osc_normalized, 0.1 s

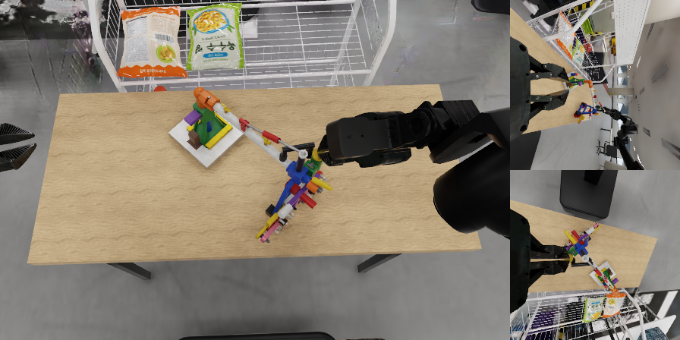R 448 -124 223, 27 43 -86, 93 10 34, 0. L 475 401 240, 34 -91 -23, -94 -35 0, 18. Camera 157 10 846, 38 -2 -92, -3 -100 0

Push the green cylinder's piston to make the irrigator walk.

[0.006, -0.001, 0.009, 0.002, -0.007, 0.000, 1.00, 0.000, 0.000, 0.000, 0.000, 0.000, 0.000, 0.62]
